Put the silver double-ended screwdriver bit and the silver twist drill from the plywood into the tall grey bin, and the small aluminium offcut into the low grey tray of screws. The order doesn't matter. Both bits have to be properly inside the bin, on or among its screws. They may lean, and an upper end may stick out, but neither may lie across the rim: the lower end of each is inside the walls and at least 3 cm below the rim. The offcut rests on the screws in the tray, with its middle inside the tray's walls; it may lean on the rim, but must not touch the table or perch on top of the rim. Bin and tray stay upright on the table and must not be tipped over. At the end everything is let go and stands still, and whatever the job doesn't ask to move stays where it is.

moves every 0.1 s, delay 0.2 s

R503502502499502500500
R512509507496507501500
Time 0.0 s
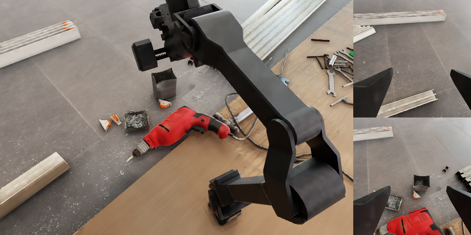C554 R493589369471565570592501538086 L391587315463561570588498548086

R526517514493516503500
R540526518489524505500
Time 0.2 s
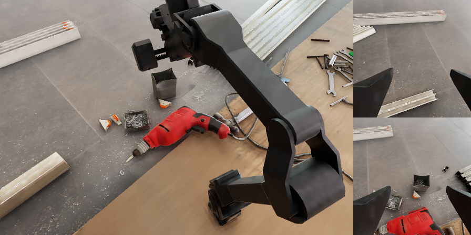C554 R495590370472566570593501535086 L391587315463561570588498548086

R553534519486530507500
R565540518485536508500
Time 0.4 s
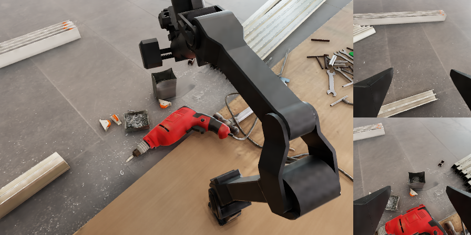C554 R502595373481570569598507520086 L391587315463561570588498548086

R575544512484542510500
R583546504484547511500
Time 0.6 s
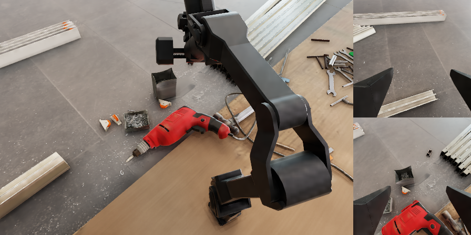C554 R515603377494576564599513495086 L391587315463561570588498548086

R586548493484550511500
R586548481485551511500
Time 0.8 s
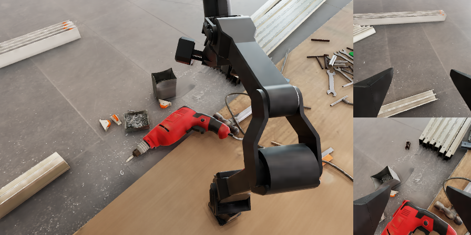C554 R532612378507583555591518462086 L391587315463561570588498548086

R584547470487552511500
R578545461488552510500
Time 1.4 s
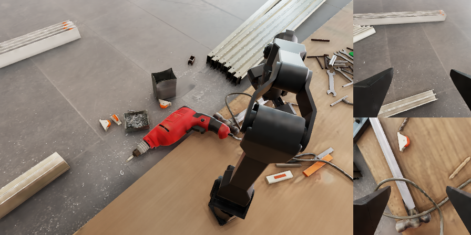C554 R578639355525596510505509401086 L391587315463561570588498548086

R526521459494530504500
R517515469496523503500
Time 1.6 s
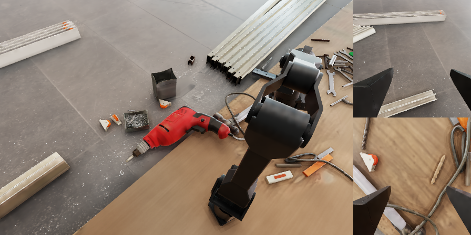C554 R585645345522598498477503403086 L391587315463561570588498548086

R509509482498514502500
R503503493499505501500
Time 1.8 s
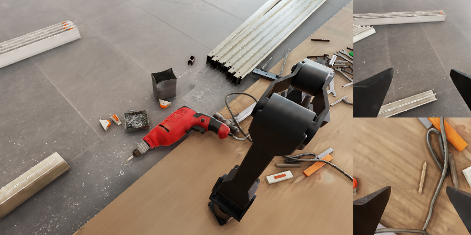C554 R589648338519598492461499408086 L391587315463561570588498548086

hold
hold
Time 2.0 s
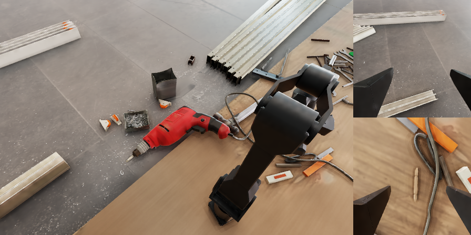C554 R590649337517598490457498410086 L391587315463561570588498548086

hold
hold
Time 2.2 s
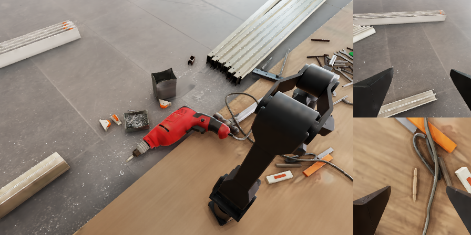C554 R590649336517598490457498410086 L391587315463561570588498548086

R503505500500501499460
R505511500500502499460
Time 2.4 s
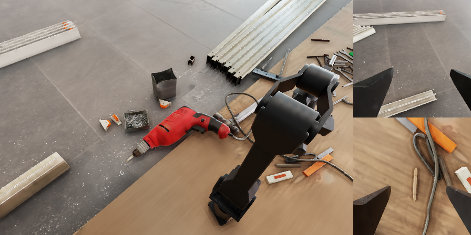C554 R590649337517598490457498410086 L391587315463561570588498548086

R505514500500502500463
R504509500500502500485
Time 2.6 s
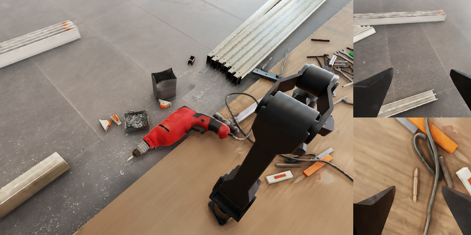C554 R591651337518598490457498410050 L391587315463561570588498548086

R504510499500501500495
R504512500500501500486
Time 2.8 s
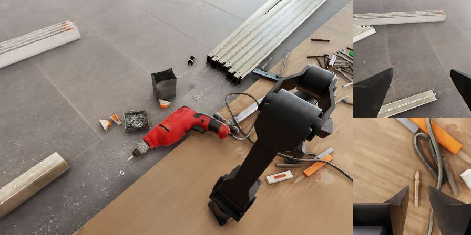C554 R592653337518598489455498411037 L391587315463561570588498548086

R504515499
R502509500
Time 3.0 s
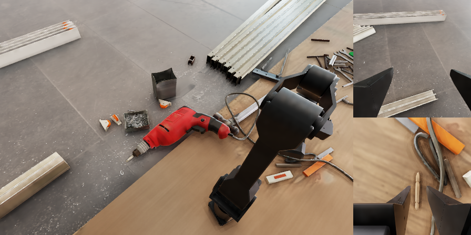C554 R592655336518598489454498411023 L391587315463561570588498548086

R502508499500501500494
R502509499500501500495
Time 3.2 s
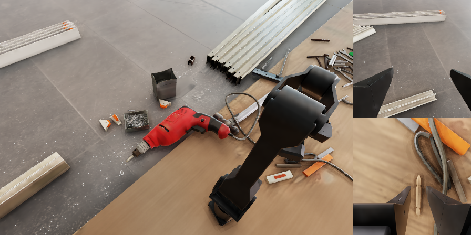C554 R593658336518598489454498411023 L391587315463561570588498548086

R501507499500500500490
R500502500500500500492
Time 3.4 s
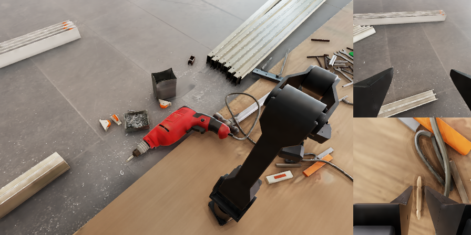C554 R593659336518598489454498411017 L391587315463561570588498548086

R499499500
R499496502
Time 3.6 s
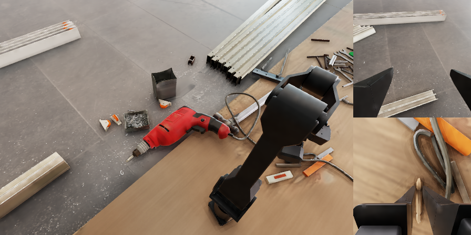C554 R593660336517598489453498412008 L391587315463561570588498548086

R498488502501498499492
R497479504501497499492
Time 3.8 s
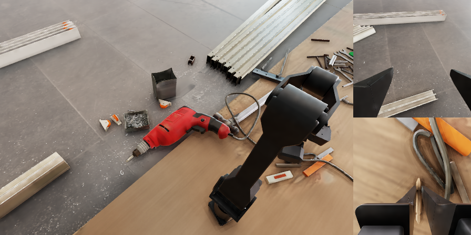C554 R593659336518598489454498411008 L391587315463561570588498548086

R493468514503492498494
R490461522504487496494
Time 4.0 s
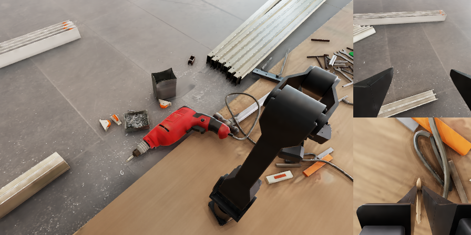C554 R593655336519598490455499411006 L391587315463561570588498548086

R491463522504487496494
R492469518503489497494
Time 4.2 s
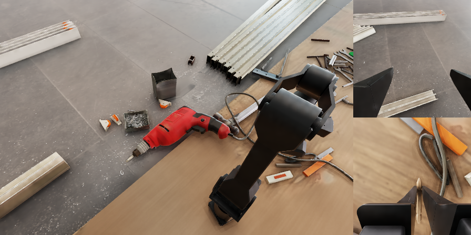C554 R591648341521597494463503407006 L391587315463561570588498548086

R496483509501494498494
R499494504
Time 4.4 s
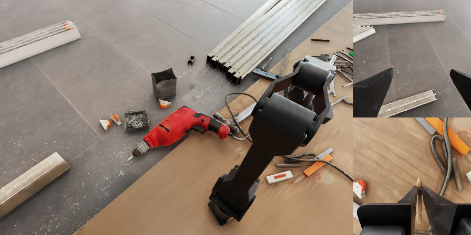C554 R590642345524597498470505405006 L391587315463561570588498548086

hold
hold
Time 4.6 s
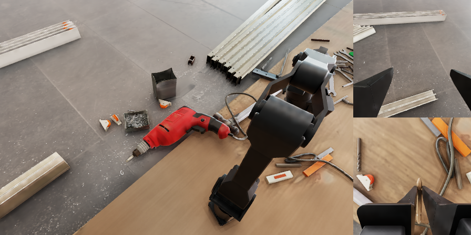C554 R589640346525597499473506404006 L391587315463561570588498548086

hold
hold
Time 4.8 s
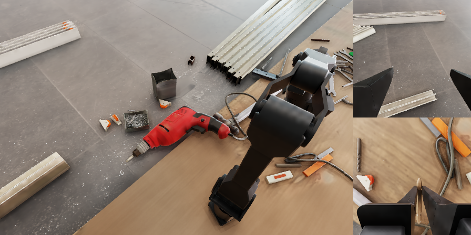C554 R589640346525597499473506404006 L391587315463561570588498548086

R498500503501498500494
R493500513502492498494
R486499526503483497494
R476498540505473495494
R467496549507466493494
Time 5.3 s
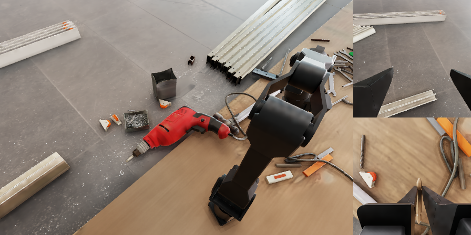C554 R587640351527596504483508402006 L391587315463561570588498548086

R455495554508461492494
R444493557509457490494
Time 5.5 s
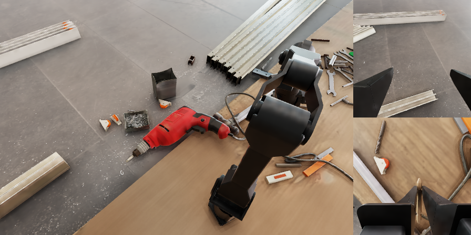C554 R581640361529595514506513401006 L391587315463561570588498548086

R432490556510453489494
R422487552512451488494
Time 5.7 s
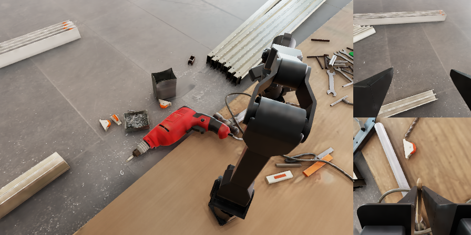C554 R570638372528592529536518408006 L391587315463561570588498548086

R413485544514451487494
R408483534515453487494
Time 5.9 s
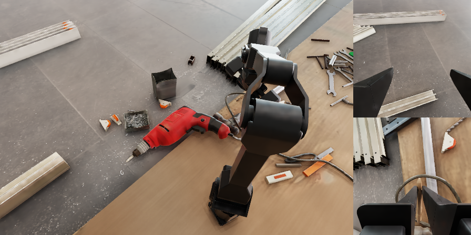C554 R555636383523587545566520427006 L391587315463561570588498548086

R406481523516455487494
R408481513516458487494
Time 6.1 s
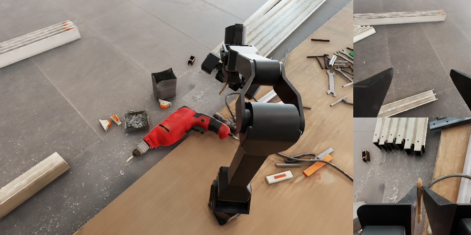C554 R536633391512579559588519456006 L391587315463561570588498548086

R415481504516462489494
R424482497515468491494
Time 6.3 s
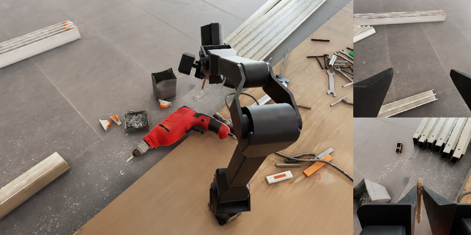C554 R518629395500572570598514486006 L391587315463561570588498548086

R438485492513474493494
R455489491510481494494
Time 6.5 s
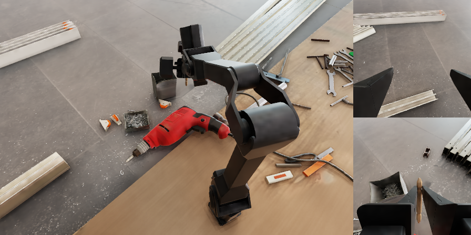C554 R502626395486565575599508512006 L391587315463561570588498548086

R474493494506489497494
R490497497502496499494
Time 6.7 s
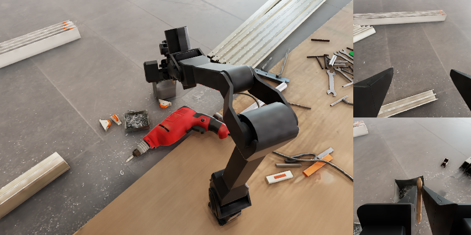C554 R492624393478560577597502526006 L391587315463561570588498548086

hold
hold
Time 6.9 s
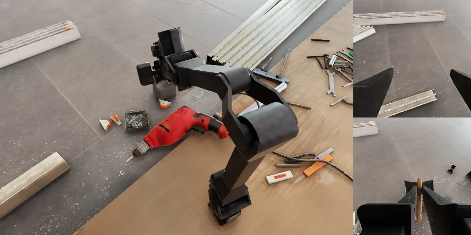C554 R489623393476559577595501530006 L391587315463562570588498548086

hold
hold
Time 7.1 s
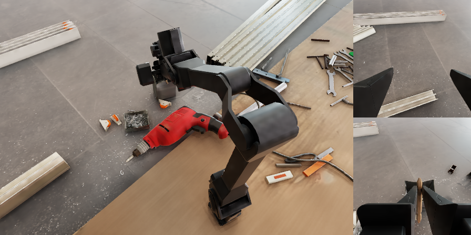C554 R489623393476559577595501530006 L391587315463562570588498548086

hold
R499500504503499501494
R498501506506499502494
R497502509509500503494
R497502510510500504494
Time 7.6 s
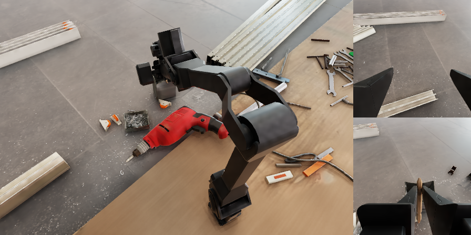C554 R489623394474555579595501530006 L391587315463562570588498548086

R497502510510499504494
R497501510510499504494
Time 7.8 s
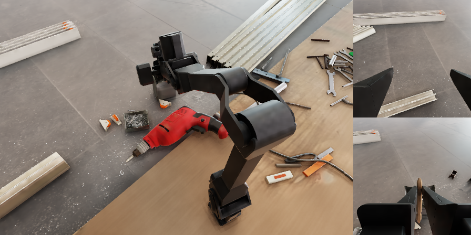C554 R488623396473549583595502530006 L391587315463562570588498548086

R496501509510500504494
R497502509510500504494
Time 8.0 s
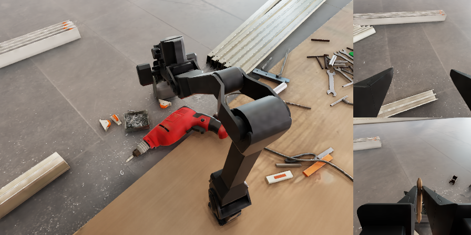C554 R488623398471542586595502531006 L391587315463562570588498548086

R497505510510500503494
R497509510510500503494
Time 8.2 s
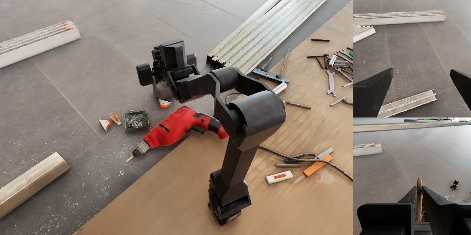C554 R486623400470535589595503531006 L391587315463562570588498548086

R498513505506500502494
R499515501
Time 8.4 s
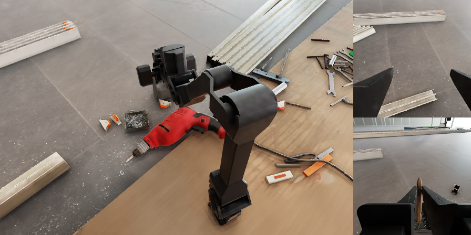C554 R486625402469528591595502531006 L391587315463562570588498548086

R500516500
R500513501
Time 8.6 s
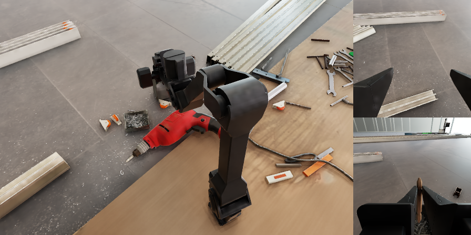C554 R486627403469526592595502531006 L391587315463562570588498548086

R500512501
R500514500
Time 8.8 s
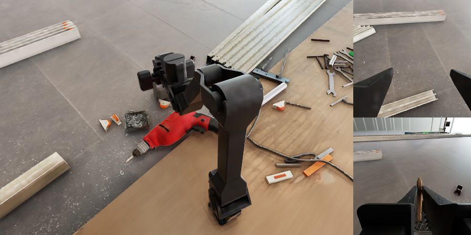C554 R486630403469526592595502531006 L391587315463562570588498548086

R500511500
R501505500500500500515
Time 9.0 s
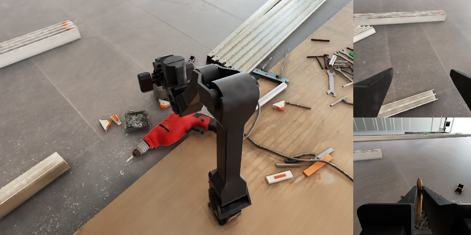C554 R486632403469526592595502531006 L391587315463562570588498548086

R500501500500499500515
R500500500500500500514
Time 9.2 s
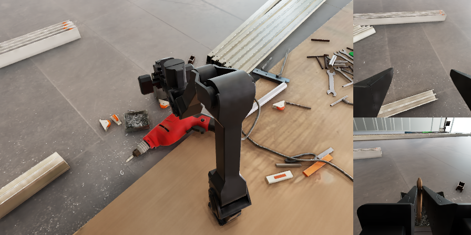C554 R486634403469526592595502531007 L391587315463562570588498548086

R500499500
R501490501
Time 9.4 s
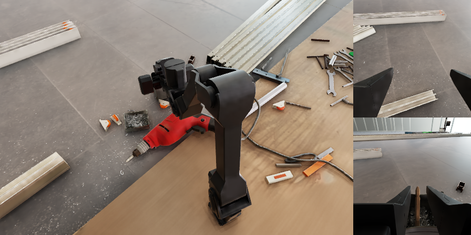C554 R486633403468525591595503532021 L391587315463562570588498548086

R501482501499501500500
R502472510495505500521
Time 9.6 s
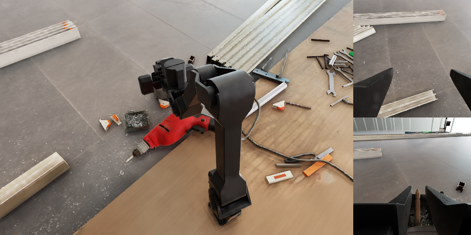C554 R486632403469526591595502532021 L391587315463562570588498548086

R503467520491508500521
R504469521491508499521
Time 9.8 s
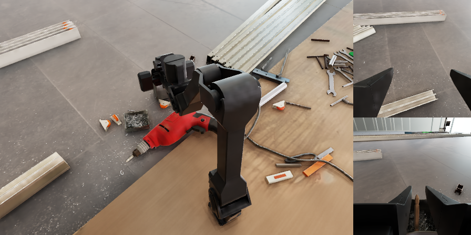C554 R486627404471528591596503530033 L391587315463562570588498548086

R503474518492506499510
R502487509496504500505
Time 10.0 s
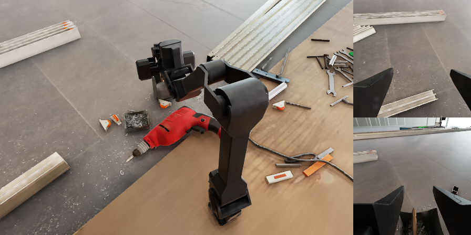C554 R487621409476534591597504523049 L391587315463562570588498548086

R502495503
hold
